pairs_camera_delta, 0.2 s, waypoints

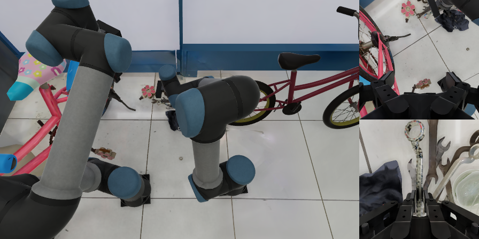R -21 -94 1181, 12 40 91, 11 -92 38, 13. L -257 -162 746, 1 45 89, 83 50 -26, 85. Camera 1054, -2 -46 -89

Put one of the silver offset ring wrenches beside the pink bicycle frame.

R: position x=-25 y=+10 z=-45 rotation rx=+0.7 ry=-0.3 rz=+0.0 grip=-13 | L: position x=+0 y=+0 z=+1
